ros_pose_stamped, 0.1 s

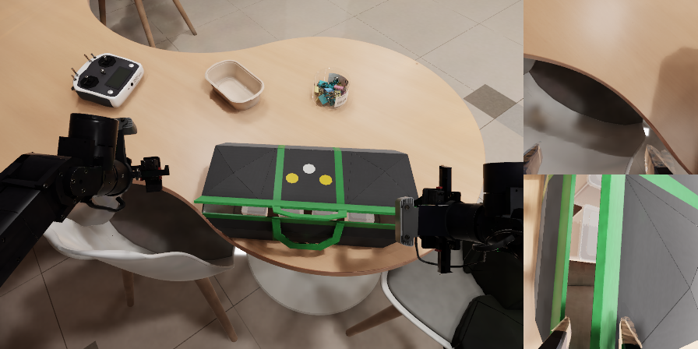R 309 -242 126, 50 44 -75, 84 -5 53, 30. L 372 272 164, 57 5 -82, 10 -100 0, 65. Camera 0 -1 704, 57 4 -82, 2 -100 -4
right_pose: {position: {x: 0.3091, y: -0.2424, z: 0.1261}, orientation: {x: 0.633, y: 0.687, z: 0.355, w: 0.037}}
right_gripper: {position: 0.0297}
left_pose: {position: {x: 0.3722, y: 0.2722, z: 0.1638}, orientation: {x: -0.953, y: -0.046, z: -0.300, w: 0.014}}
left_gripper: {position: 0.0654}

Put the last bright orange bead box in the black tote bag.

right_pose: {position: {x: 0.3168, y: -0.2398, z: 0.1384}, orientation: {x: 0.621, y: 0.687, z: 0.375, w: 0.049}}
right_gripper: {position: 0.0343}
left_pose: {position: {x: 0.3722, y: 0.2722, z: 0.1637}, orientation: {x: -0.953, y: -0.046, z: -0.300, w: 0.014}}
left_gripper: {position: 0.0663}
